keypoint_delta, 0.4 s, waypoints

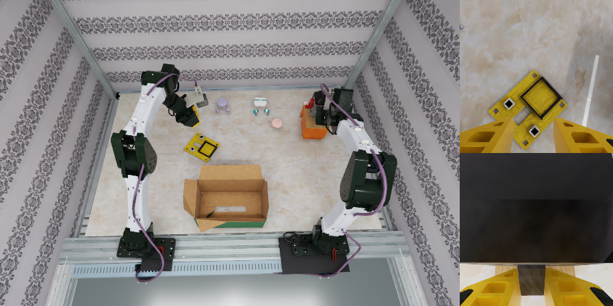R 357 800 625, 4 72 69, 100 1 -6, 15. L -138 772 586, 55 84 2, 26 -14 -96, 29. Camera 956, -1 87 49, 100 1 0

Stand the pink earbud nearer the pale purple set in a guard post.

R500466500516496505487495507 L500500500501500495499501504
